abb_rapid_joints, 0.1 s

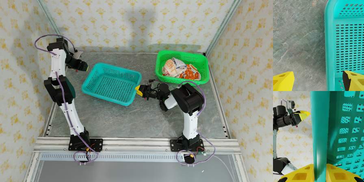R joints 27 116 36 76 -43 88, 328 -2 109, 32 95 -5, -3 -4 -100, 13. L joints 18 127 128 -83 19 30, 455 367 163, 21 -27 -94, -32 -93 20, 61. Camera -168 2 956, 50 0 -87, 0 -100 0
T_ROB_R: MoveAbsJ [27.1,115.7,36.3,75.8,-43.4,87.9], vmax, fine, tool0;
T_ROB_R: g_MoveTo 13.0;
T_ROB_L: MoveAbsJ [17.7,126.9,128.1,-82.6,18.6,30.4], vmax, fine, tool0;
T_ROB_L: g_MoveTo 61.0;

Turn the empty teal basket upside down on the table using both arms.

T_ROB_R: g_MoveTo 0.0;
T_ROB_L: MoveAbsJ [13.4,131.9,132.4,-80.9,17.7,25.2], vmax, fine, tool0;
T_ROB_L: g_MoveTo 60.5;
